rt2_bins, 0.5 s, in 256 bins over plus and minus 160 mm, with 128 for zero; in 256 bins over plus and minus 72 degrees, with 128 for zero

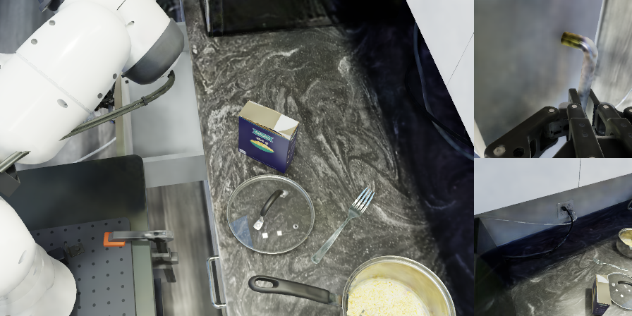R 121 540 -129, 54 30 -79, -83 2 -56, 12. Camera 286 -337 943, 9 52 -85, 98 -18 0

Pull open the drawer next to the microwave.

0 128 128 128 128 128 128 179
